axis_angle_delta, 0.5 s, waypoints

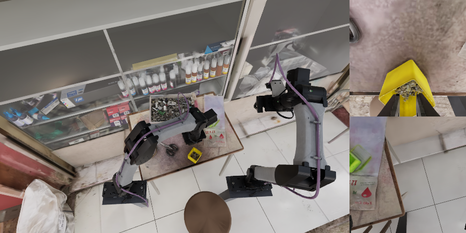R 271 -354 310, 45 1 -89, 0 -100 -1, 90. L 197 -37 110, -1 -1 -100, 28 -96 1, 13. Camera -144 68 947, 51 -2 -86, -5 -100 0

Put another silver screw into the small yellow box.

left position: 19.1 8.0 -2.4; rotation: 0.15 -0.21 0.97 2.1; gripper: 1.1
